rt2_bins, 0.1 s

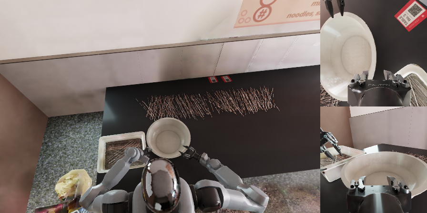R 415 -197 166, 66 68 -33, 70 -71 -6, 60. L 411 66 166, 32 -36 -88, -68 56 -48, 45. Camera -87 -3 1543, 57 -3 -82, -10 -99 -3

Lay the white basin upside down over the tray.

0 121 107 130 127 131 124 101 129 126 127 132 126 126 140
